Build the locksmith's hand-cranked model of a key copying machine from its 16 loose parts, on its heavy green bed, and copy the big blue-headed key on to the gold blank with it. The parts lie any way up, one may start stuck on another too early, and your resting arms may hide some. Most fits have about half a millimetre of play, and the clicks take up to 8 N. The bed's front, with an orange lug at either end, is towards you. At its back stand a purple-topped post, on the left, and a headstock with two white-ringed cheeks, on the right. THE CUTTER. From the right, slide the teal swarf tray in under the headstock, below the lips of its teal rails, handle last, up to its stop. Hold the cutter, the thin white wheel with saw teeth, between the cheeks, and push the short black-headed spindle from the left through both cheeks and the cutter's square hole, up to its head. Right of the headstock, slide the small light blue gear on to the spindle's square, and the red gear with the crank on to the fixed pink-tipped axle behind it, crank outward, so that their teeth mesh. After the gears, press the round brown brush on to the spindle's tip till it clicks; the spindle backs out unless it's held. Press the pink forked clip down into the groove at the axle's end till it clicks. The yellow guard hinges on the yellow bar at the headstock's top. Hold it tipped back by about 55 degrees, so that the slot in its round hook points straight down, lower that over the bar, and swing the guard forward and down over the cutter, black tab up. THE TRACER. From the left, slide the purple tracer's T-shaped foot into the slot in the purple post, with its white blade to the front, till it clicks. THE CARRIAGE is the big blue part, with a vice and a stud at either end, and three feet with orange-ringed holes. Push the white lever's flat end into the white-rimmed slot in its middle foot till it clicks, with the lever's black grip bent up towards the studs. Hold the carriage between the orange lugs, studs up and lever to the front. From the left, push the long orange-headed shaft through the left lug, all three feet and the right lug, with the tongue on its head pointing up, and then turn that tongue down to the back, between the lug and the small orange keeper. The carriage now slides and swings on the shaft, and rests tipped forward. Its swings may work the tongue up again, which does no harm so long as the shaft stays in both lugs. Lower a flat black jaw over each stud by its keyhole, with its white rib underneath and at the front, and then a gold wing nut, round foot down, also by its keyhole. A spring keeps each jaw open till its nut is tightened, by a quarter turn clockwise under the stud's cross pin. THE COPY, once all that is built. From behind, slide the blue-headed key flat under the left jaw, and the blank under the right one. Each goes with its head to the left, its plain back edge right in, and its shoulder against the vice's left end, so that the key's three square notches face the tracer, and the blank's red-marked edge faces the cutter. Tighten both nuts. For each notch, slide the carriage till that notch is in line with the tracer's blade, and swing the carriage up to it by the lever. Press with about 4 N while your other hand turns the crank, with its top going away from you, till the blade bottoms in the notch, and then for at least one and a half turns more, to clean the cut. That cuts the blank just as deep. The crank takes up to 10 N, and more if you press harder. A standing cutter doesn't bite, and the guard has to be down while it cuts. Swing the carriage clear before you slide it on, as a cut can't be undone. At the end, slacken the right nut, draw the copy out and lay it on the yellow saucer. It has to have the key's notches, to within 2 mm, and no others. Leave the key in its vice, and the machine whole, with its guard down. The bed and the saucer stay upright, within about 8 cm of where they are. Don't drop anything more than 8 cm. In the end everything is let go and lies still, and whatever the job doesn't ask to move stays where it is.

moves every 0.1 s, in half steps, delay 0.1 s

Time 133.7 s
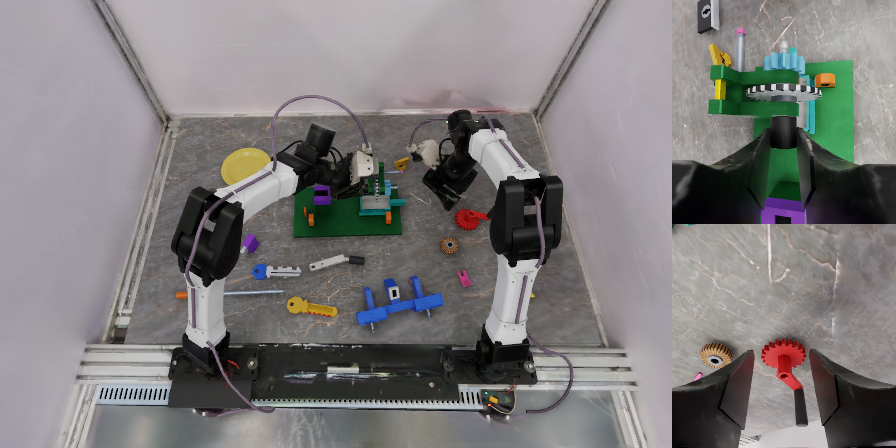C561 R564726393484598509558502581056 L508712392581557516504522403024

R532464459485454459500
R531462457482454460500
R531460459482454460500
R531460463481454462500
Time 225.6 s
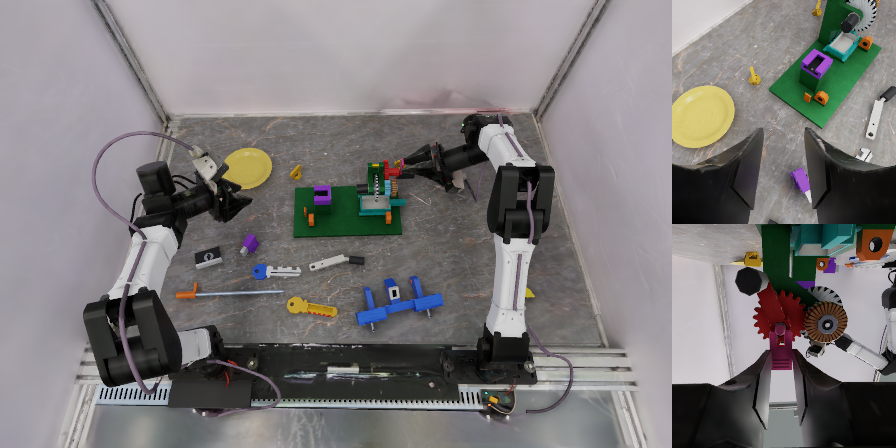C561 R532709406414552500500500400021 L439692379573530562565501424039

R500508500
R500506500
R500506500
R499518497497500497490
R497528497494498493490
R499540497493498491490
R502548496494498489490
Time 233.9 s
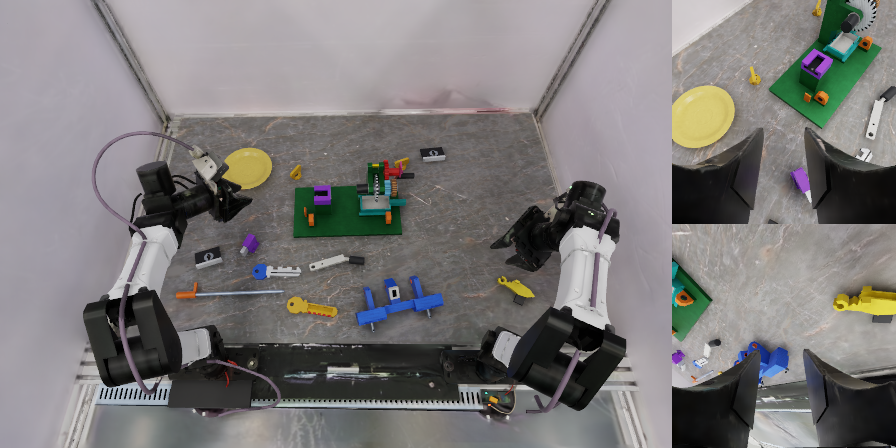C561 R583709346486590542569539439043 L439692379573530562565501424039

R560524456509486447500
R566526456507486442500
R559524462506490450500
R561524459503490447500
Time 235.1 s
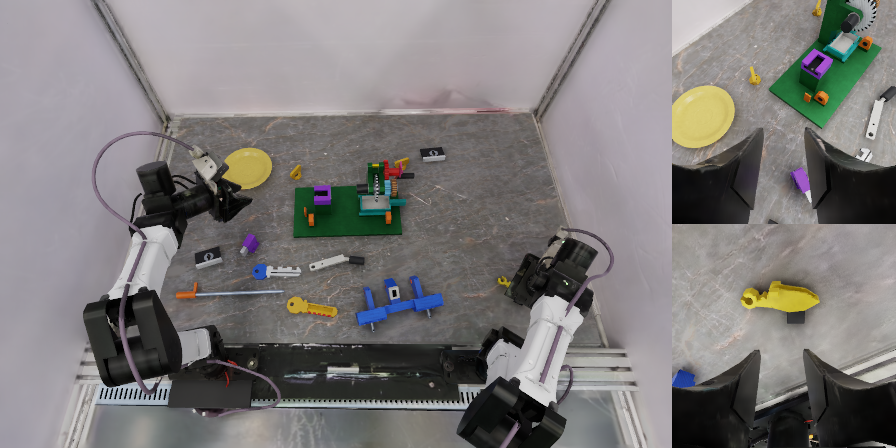C561 R594724327519588544585508447043 L439692379573530562565501424039

R531506509502498479500
R528508510502498481500
R528506512503498482500
R527498514503498484500
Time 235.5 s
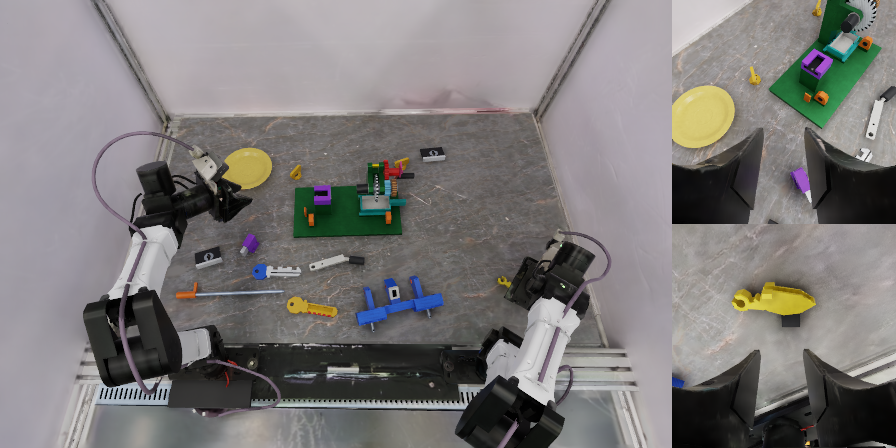C561 R595727327521587544585506448043 L439692379573530562565501424039

R527492514504498484500
R525490513503498484500
R524490510503498484500
R522490509502498486500
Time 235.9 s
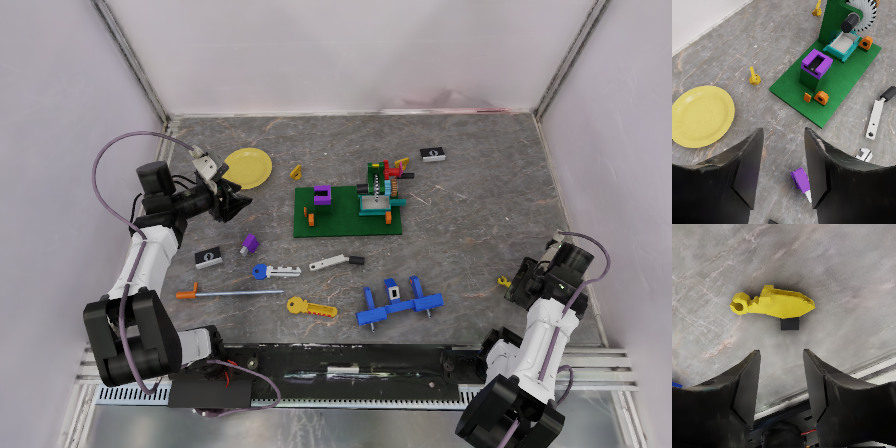C561 R595728327521587544585506448043 L439692379573530562565501424039

R522490509502498486500
R520490509501498487500
R515492506502498490500
R509494504501498494500
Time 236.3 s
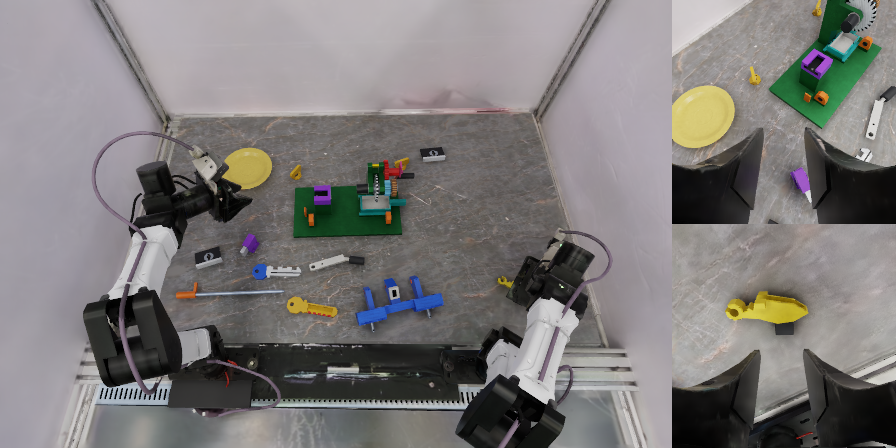C561 R597727328525586545585502448043 L439692379573530562565501424039

R505496504
hold
hold
hold
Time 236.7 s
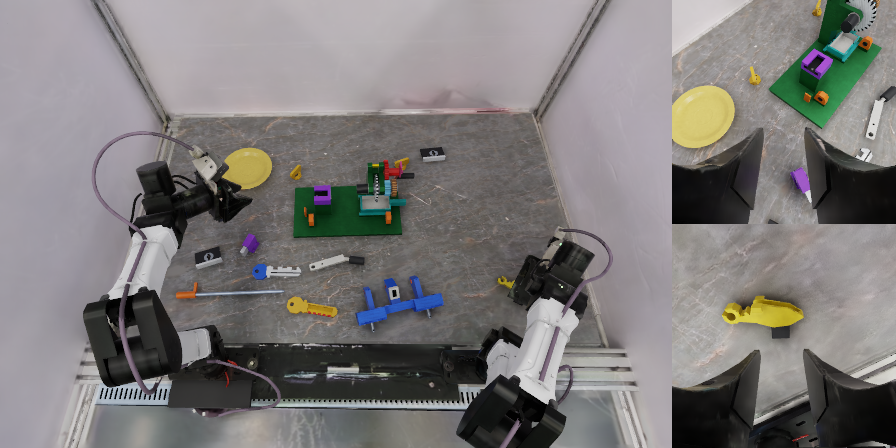C561 R599727328527585545586500448043 L439692379573530562565501424039

hold
R500516504
R502530510
R503542512502498501500
R501538507
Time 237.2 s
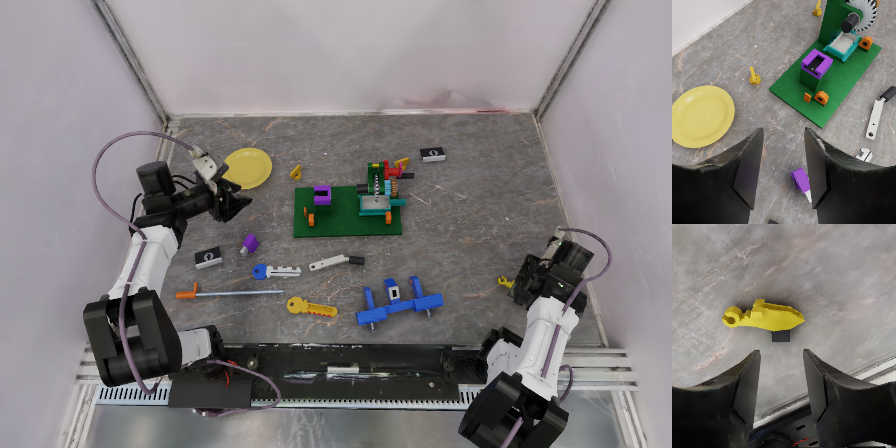C561 R599729329527585545586500449043 L439692379573530562565501424039

R502530505
R504524506
R501526503
R498526499
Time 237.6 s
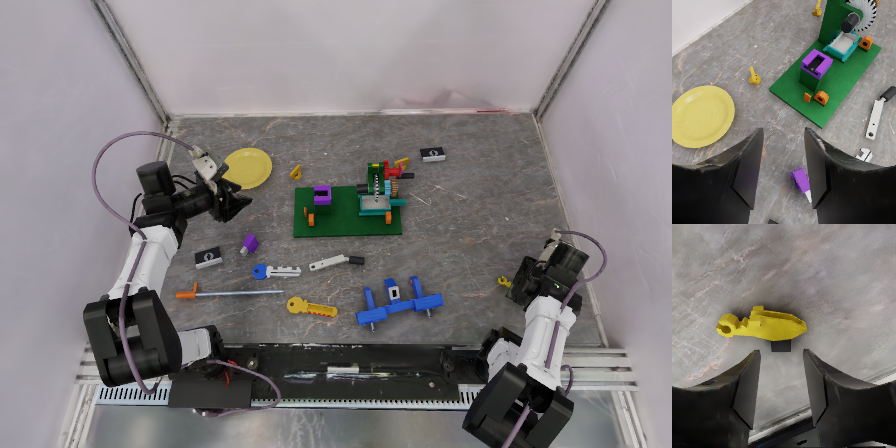C561 R599733330527585546586500449043 L439692379573530562565501424039

R498524499
R498524499
R496528498
R495526496
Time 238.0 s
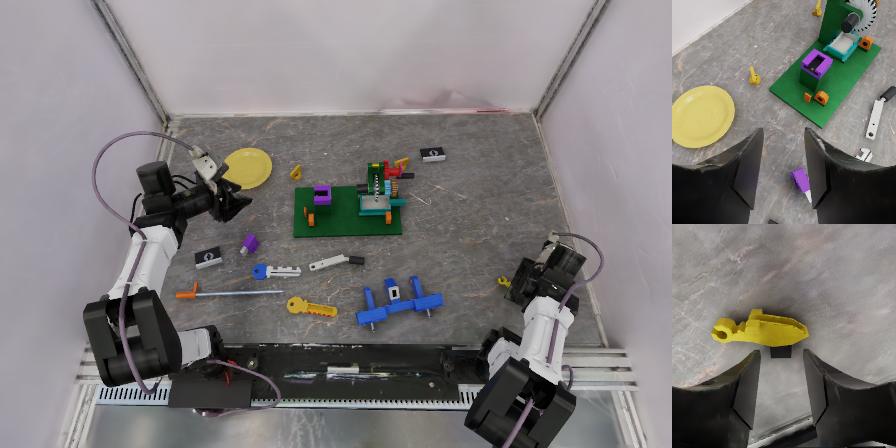C561 R600735330527585546586500449043 L439692379573530562565501424039

R496520498
R497514497
R497510497
R495510496
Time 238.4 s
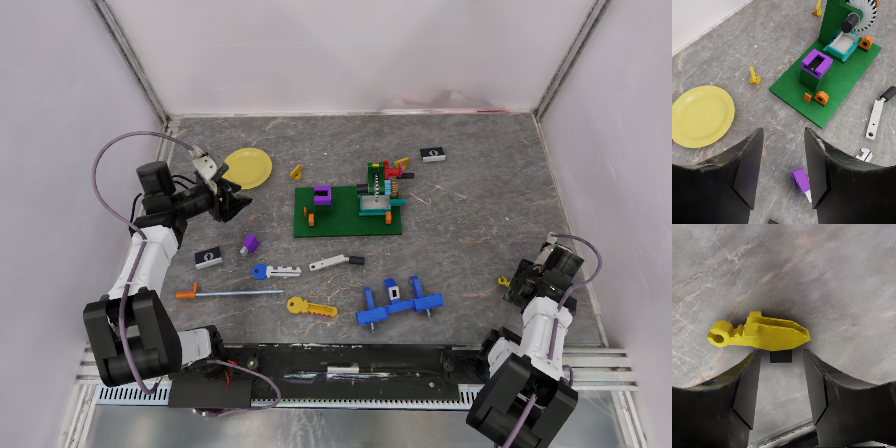C561 R600737330527584546586500449043 L439692379573530562565501424039

R493510495
R494510493
R494510493
R495506496
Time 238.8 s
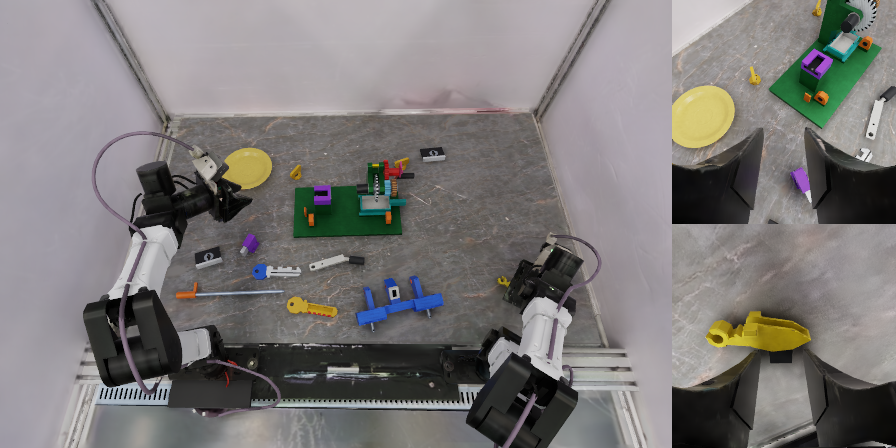C561 R600738330527585546586500449043 L439692379573530562565501424039

hold
hold
R500500500499502502460
R500500500499502502460
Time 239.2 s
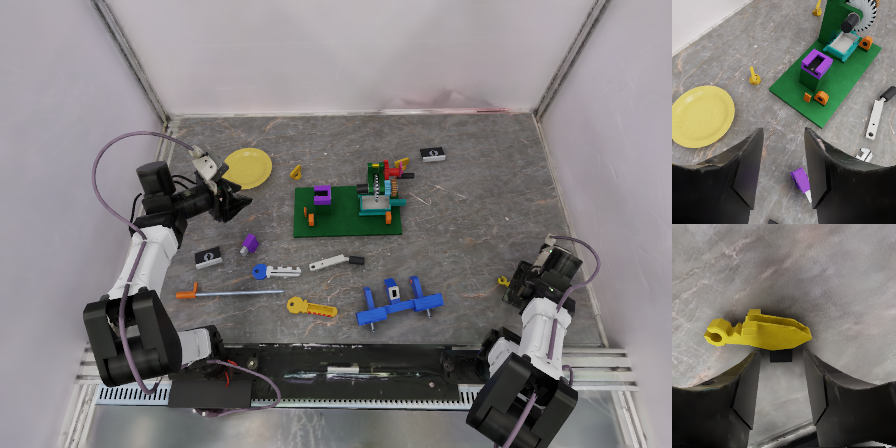C561 R599738330527585546586500449038 L439692379573530562565501424039

R500500500499502502469
R498500499499500502480
R498500499499500502480
R498500499499500502480
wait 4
R496478494 L516502503512510507495
R496454490497502501490 L533504505523518516495
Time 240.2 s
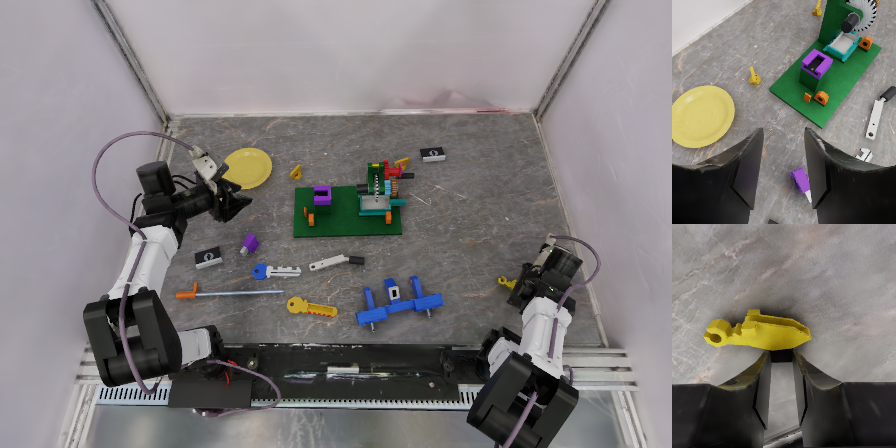C561 R600738330527585545586500449021 L439692379573530562565501424039

R488428502496498505490 L547508507534526523500
R486408518500496504490 L555514508537530525500
R485424520499496506490 L543518507532524522500
R471442527495494511490 L534518508529520519500
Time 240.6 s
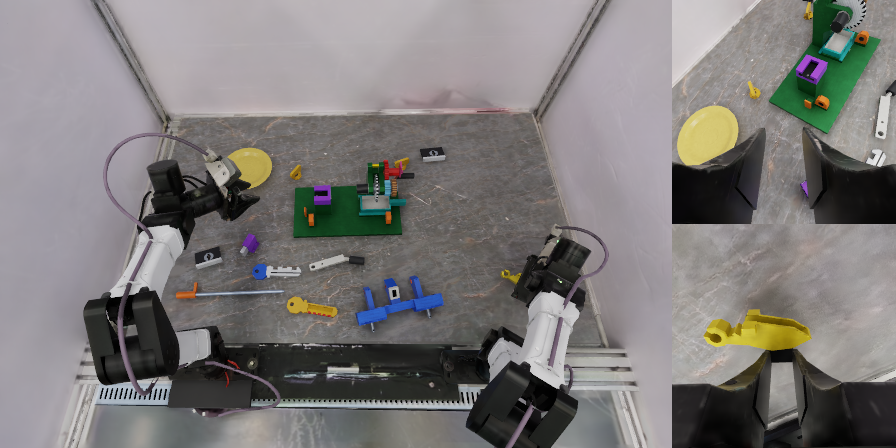C561 R599728332525585546587501451021 L445692380577528557555516418035

R459454535493492517490 L532514507529518519500
R451448549492488518490 L536516507529518519500
R467456538497494512490 L527516503522514516500
R464456539500496511490 L526516505522514514500
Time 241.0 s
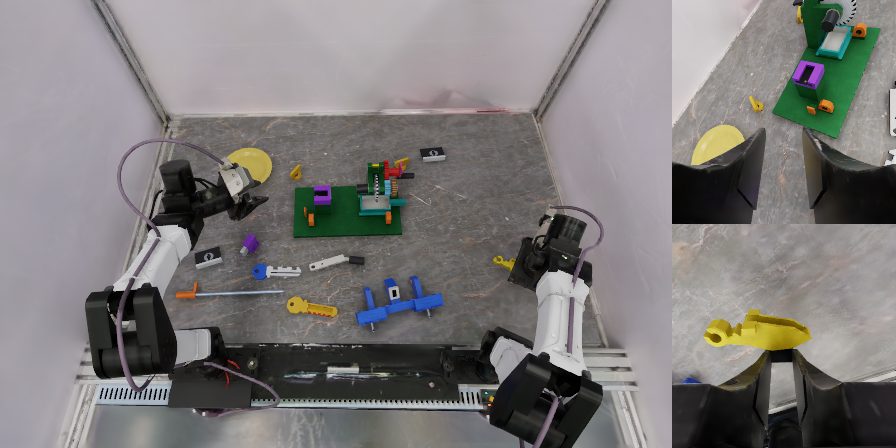C561 R593721338515588544590506457021 L450693380581527553545531416035

R457462540497496512490 L526516505524514515500
R446454551494492515490 L534518501526516515500
R460462542496494509490 L529518499521512513500
R458464538496496509490 L528514501522512514500
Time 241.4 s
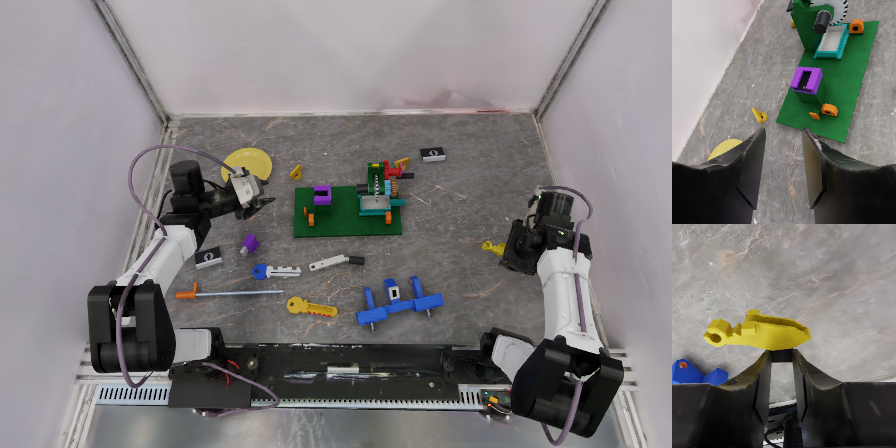C561 R586716346507590543592510463021 L454694380583526549536542417035

R451466534493496510490 L528514501524512515500
R437460545491492511490 L535516500526516515500
R429458550493490512490 L540518497528518516500
R425462544491492511490 L540518497530516517500
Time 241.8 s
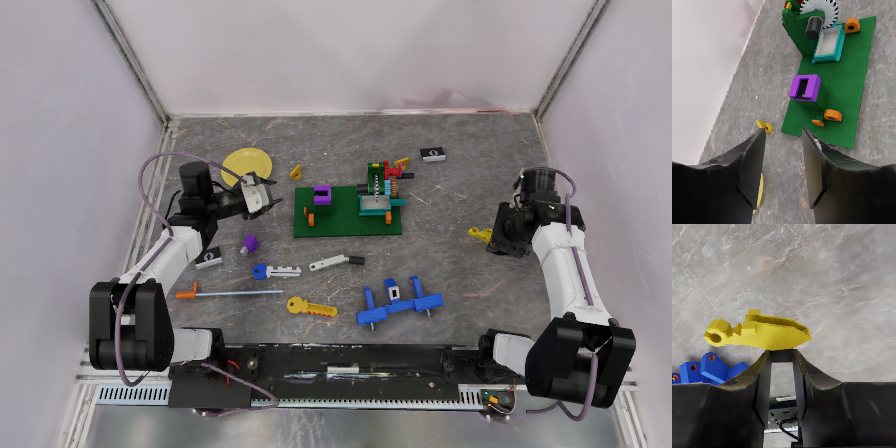C561 R578711353501592539594513468021 L459694380585525546528552419035

R422466536491492511490 L538516497531516515500
R419468533490492509490 L539514495532516516500
R418472530488492508490 L539514495533516514500
R417472528488494508490 L540512493533516514500
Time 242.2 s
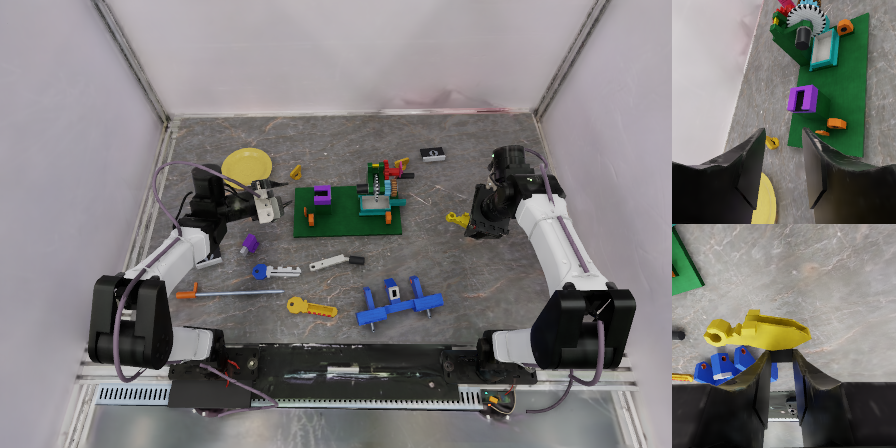C561 R566707360493594535595517474021 L465695379588524541517564425035

R414476522486494507490 L541512491531518513500
R413480515487494505490 L538510492531516513500
R410480512487494505490 L541510491534516512500
R440484503490498502490 L529512493524512510500
